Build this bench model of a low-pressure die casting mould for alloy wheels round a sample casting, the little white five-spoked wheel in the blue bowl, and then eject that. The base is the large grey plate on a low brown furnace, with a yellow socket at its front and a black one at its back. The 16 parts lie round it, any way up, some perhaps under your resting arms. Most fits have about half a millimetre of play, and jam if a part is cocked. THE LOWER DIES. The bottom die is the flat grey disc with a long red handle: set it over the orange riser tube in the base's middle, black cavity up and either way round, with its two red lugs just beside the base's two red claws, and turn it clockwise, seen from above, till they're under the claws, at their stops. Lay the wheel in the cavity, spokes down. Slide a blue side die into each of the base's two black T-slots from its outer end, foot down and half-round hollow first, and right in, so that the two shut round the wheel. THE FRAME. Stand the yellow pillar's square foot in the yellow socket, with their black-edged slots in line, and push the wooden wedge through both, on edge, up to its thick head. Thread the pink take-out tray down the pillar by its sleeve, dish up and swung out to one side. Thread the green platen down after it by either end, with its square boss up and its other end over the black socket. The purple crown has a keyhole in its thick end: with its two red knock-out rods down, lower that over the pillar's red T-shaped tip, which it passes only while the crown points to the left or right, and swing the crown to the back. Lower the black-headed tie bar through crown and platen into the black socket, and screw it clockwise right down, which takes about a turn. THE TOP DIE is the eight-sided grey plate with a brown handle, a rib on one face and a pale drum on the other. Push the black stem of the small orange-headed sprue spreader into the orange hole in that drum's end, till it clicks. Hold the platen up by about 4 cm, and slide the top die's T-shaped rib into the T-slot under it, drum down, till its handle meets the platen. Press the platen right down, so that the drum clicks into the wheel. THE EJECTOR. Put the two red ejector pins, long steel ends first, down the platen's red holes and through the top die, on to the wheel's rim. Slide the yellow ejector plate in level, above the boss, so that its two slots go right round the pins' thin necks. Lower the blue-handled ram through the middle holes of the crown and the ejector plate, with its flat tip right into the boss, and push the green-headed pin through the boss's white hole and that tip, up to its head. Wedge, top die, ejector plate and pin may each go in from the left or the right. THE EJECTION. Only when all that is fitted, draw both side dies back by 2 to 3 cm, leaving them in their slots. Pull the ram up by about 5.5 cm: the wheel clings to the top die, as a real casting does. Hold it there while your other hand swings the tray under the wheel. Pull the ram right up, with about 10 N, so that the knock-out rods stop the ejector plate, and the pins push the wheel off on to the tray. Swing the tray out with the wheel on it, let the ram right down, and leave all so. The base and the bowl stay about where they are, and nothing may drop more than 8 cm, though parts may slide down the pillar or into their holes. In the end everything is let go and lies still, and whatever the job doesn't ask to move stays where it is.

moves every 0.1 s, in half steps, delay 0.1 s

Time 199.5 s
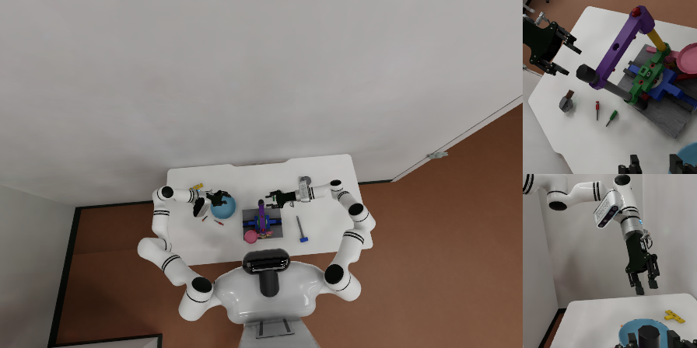C569 R508784322406532488489503599036e597720294 L458793327566573514448559439038e405732263

R498484504499502466500
R495480508504502464500
R495484506502504462500
R491484505502504462500
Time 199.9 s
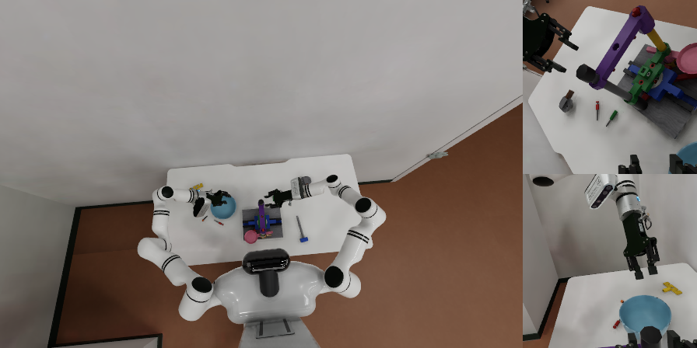C569 R508782321417555489493509599036e595702294 L458793327566573514448559439038e405732263

R489486505504502464500
R490488503504502464500
R490490501504502464500
R488492501504502464500
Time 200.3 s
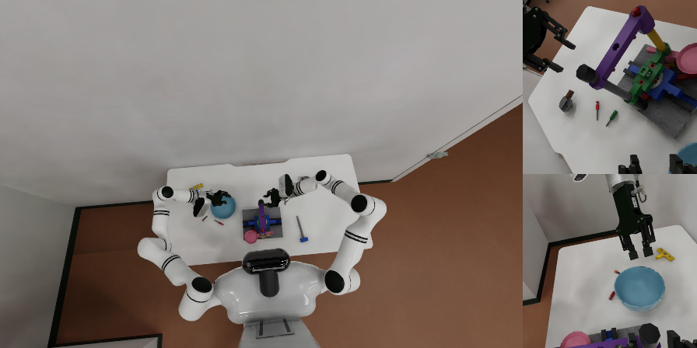C569 R507781322432573491499511599036e586687294 L458793327566573514448559439038e405732263

R486494499504502464500
R484498494504500464500
R484498494504500464500
R486502495504502464500
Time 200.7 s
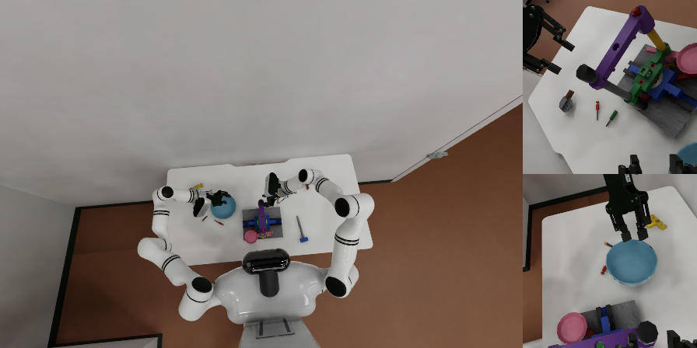C569 R505780322455589495508510599036e566675290 L458793327566573514448559439038e405732263

R486506495504502462500e408490479
R488510495504502462500e408504479
R490512495504500464500
R495510493502500478500
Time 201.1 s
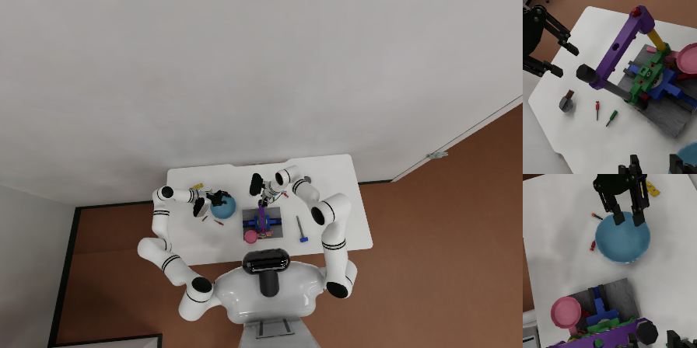C569 R503781322476597498515506599036e551674286 L458793327566573514448559439038e405732263

R495512493502500480500
R500514500503504474500
R494512495502500478500
R499512494500500482500
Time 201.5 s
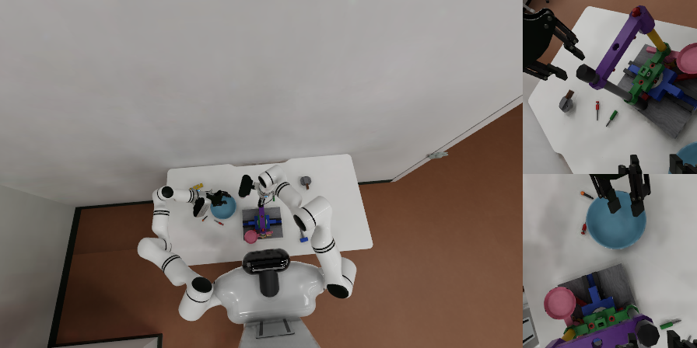C569 R501783321493600499518502598036e538678283 L458793327566573514448559439038e405732263

R500508498502502484500
R500508496501500490500
R502504498
hold
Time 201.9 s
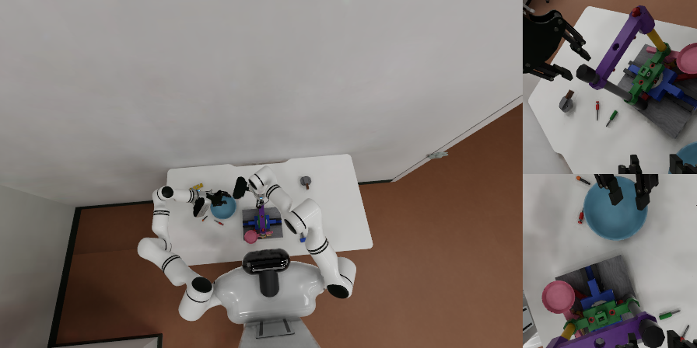C569 R501783321500600499519501598036e533681282 L458793327566573514448559439038e405732263

hold
hold
hold
hold
hold
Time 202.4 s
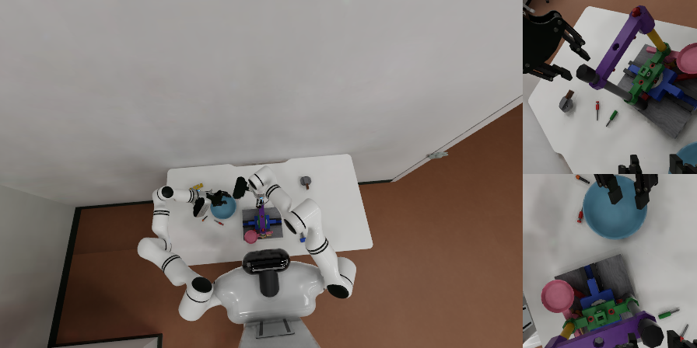C569 R501784321500600500519500598036e533682282 L458793327566573514448559439038e405732263

hold
R500500500500476500500
R500500500500454500500
R498500500500428502500
R500498502500406502500
R502498502500400500500
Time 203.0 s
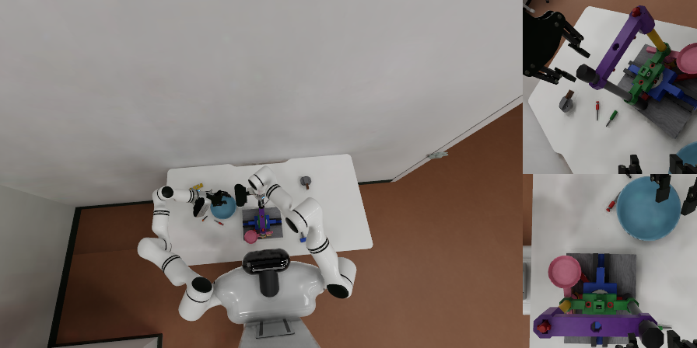C569 R501784321500600500474500597036e534682284 L458793327566573514448559439038e405732263

R502498502500400500500
R500498502500400502500
R502498502500402502500
R502498502500424500500
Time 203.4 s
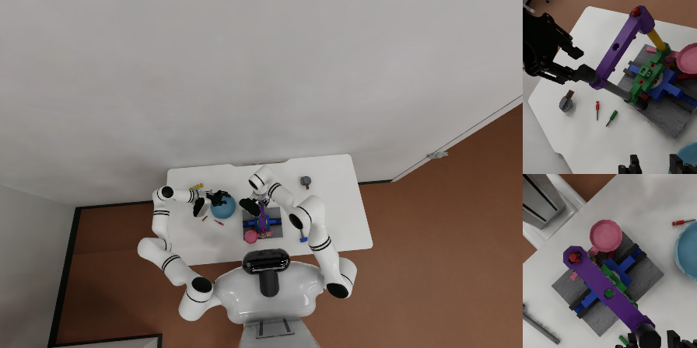C569 R501784321500600499409500541036e537683286 L458793327566573514448559439038e405732263

R502498502500446500500
R500498502500472500500e511504509
hold
R502498504
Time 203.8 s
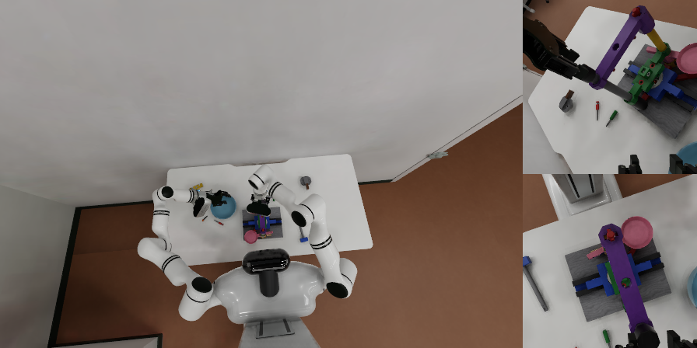C569 R501784321501600499402501518036e539684288 L458793327566573514448559439038e405732263

hold
hold
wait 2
R498510500
R500520500
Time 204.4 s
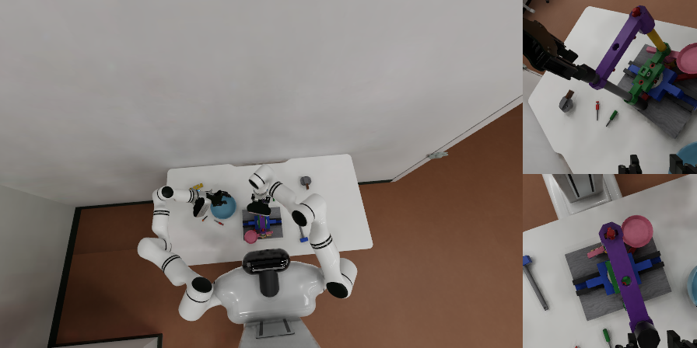C569 R501784321500600500402500518036e539684288 L458793327566573514448559439038e405732263

R502518498
R504516496
R502518498
R502520498
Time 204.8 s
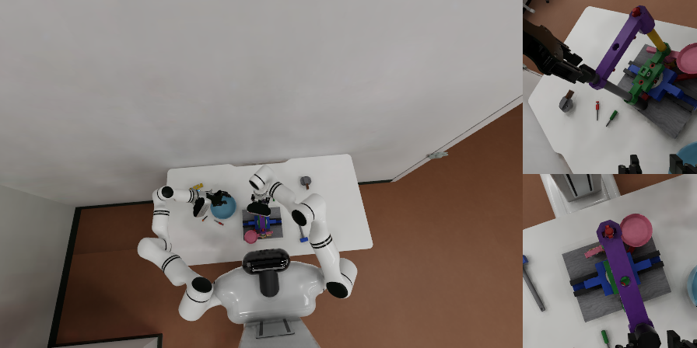C569 R501787321500600500402500518036e539685289 L458793327566573514448559439038e405732263

R502514498
R504514498
R504516500
R504518498
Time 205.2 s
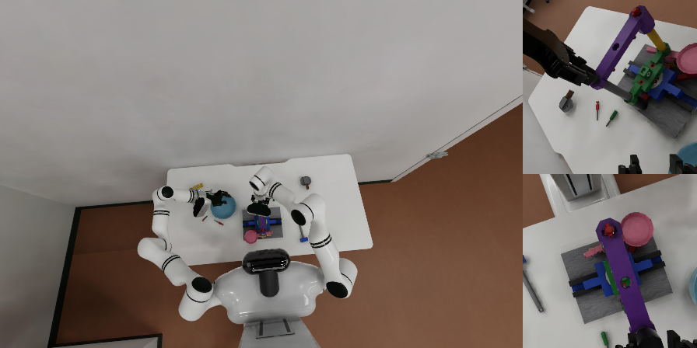C569 R501789321500600499402500518036e539686289 L458793327566573514448559439038e405732263

R502512498
R502508498
R502506498
R502504500
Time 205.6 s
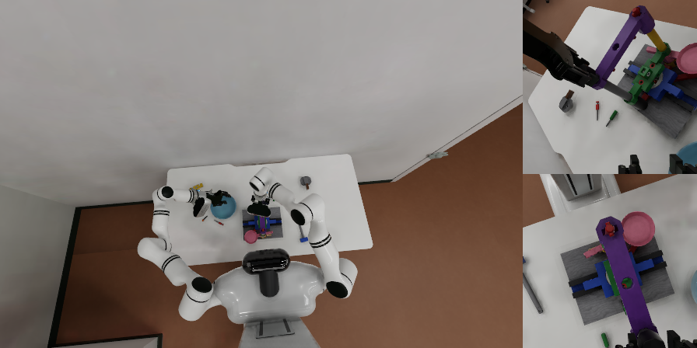C569 R501791321500600499402500518036e538687289 L458793327566573514448559439038e405732263

R504504500
R504504500
R502502498
hold
R500500500500500500495
R500500500502500500495
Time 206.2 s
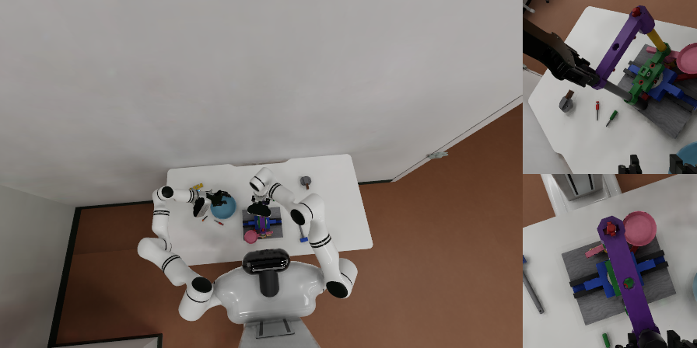C569 R501791321500600499402500518035e538687289 L458793327566573514448559439038e405732263

R500500500500500500494
R500496502500500500494
R498500500500500502494
R498502496500500500494
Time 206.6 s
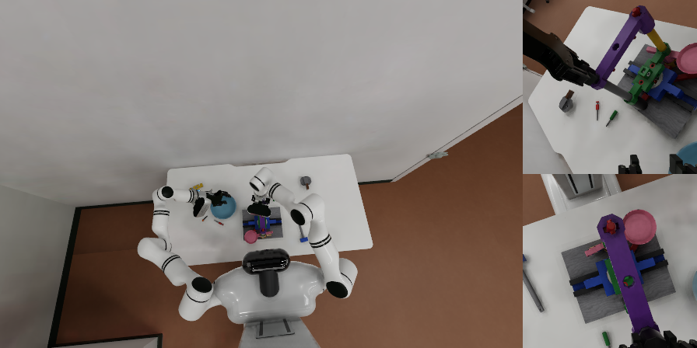C569 R501791321500600500402500518028e538687289 L458793327566573514448559439038e405732263

R500500498500500500494
R500500500500500500495
R500500500500500500495
R500500500500500500507
hold
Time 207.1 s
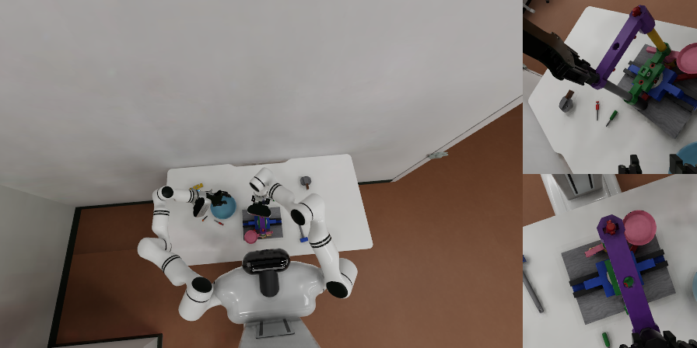C569 R501791321500600500402500518028e538687289 L458793327566573514448559439038e405732263

hold
hold
R500502500500516500500
R500504500500532500500
R500504500500536500500
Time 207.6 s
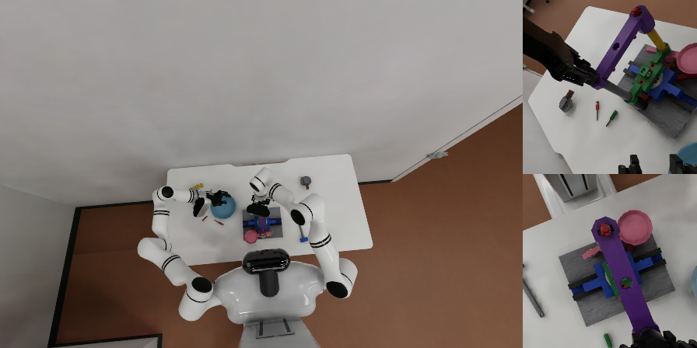C569 R501791321500600500404500527028e538687289 L458793327566573514448559439038e405732263

R500504498500536500500
R500504498500536500500
R500504498500534500500
R500504498500536500500
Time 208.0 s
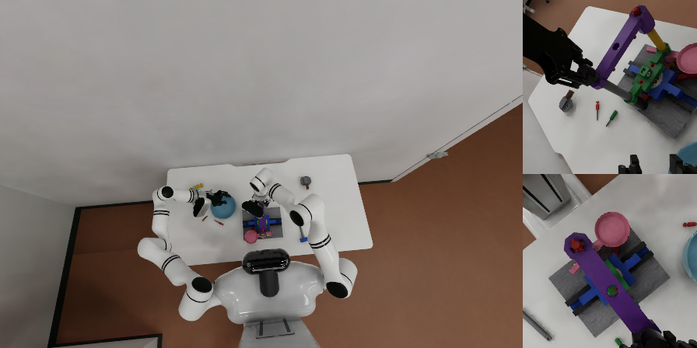C569 R501791321500600500415500552028e538686288 L458793327566573514448559439038e405732263

R500504498500536500500
R500504498500534500500
R498504498500536498500
R498504498500536498500
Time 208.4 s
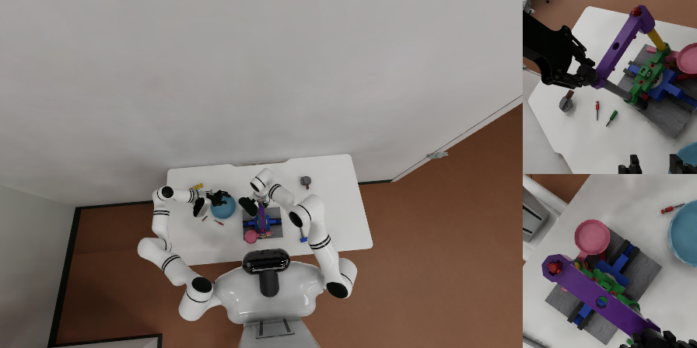C569 R501791321500600500435500576028e537686287 L458793327566573514448559439038e405732263

R500504498500534500500
R500504498500536500500
R500504498500536500500
R500504498500536500500
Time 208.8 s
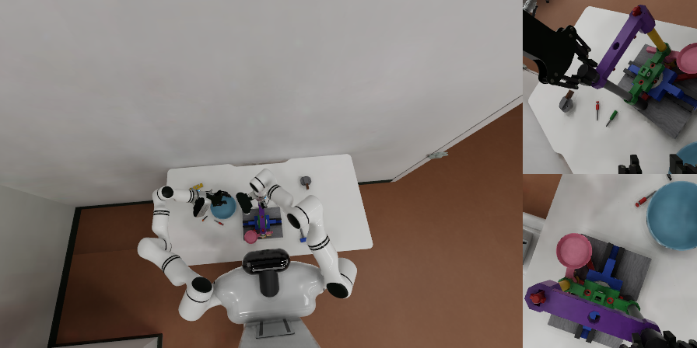C569 R501791321500600500459500591028e535685286 L458793327566573514448559439038e405732263

R500504498498536500500
R500502498498534500500
R500504498500536498500
R500504498500536498500
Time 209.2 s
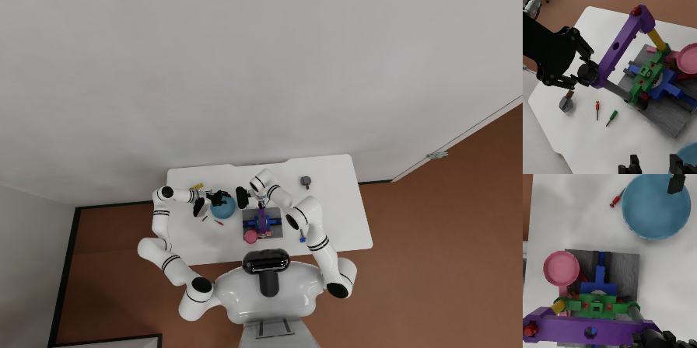C569 R501792321500600500486500599028e534685286 L458793327566573514448559439038e405732263

R500502498500534500500e500500500
R502502498500536500500
R502502498500536500500
R502502498500536500500
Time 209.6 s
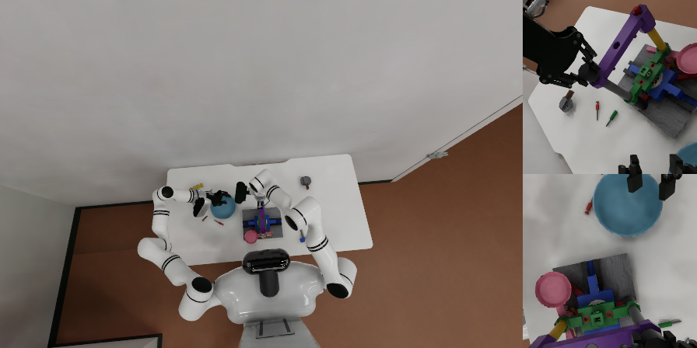C569 R501792321500600500510500600028e534685285 L458793327566573514448559439038e405732263

R500502498500536498500
R500502498498536498500
R500502498498534500500
R502502498500536500500
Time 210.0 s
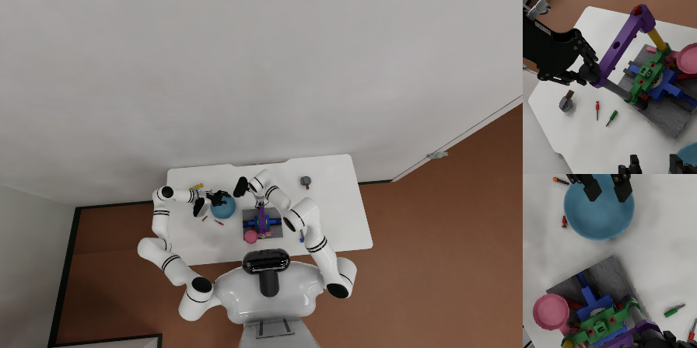C569 R501792321500600500537500593028e532686284 L458793327566573514448559439038e405732263

R500502498500536500500
R500502498500536500500
R500502498500536500500
R500502498500520498500
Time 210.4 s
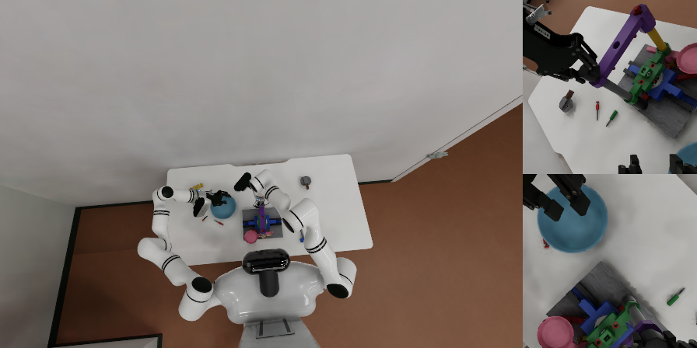C569 R501792321499600500564500577028e531685284 L458793327566573514448559439038e405732263

hold
hold
hold
R500502498500524500500
